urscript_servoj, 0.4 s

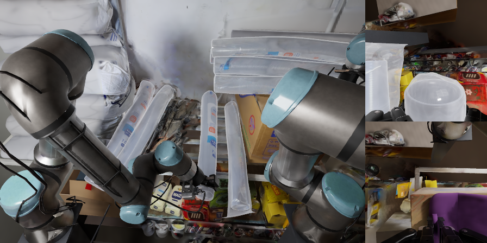R joints 47 -117 118 -90 -90 -40, 308 -566 279, 0 0 -100, 4 100 0, 10. L joints -4 -66 131 -182 -79 -83, 140 -96 11, 16 -45 -88, 19 89 -42, 71. Camera -344 -12 771, 76 1 -65, 1 -100 -1
servoj([0.8202, -2.0470, 2.0535, -1.5789, -1.5741, -0.7050]) # right
rq_move(227) # right
servoj([-0.0753, -1.1504, 2.2920, -3.1776, -1.3796, -1.4490]) # left
rq_move(49) # left

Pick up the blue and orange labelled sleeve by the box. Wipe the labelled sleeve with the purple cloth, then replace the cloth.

servoj([0.8581, -2.0506, 1.9260, -1.4469, -1.5744, -0.6671]) # right
rq_move(255) # right
servoj([-0.0869, -1.1933, 2.3003, -3.1395, -1.3639, -1.4622]) # left
rq_move(167) # left
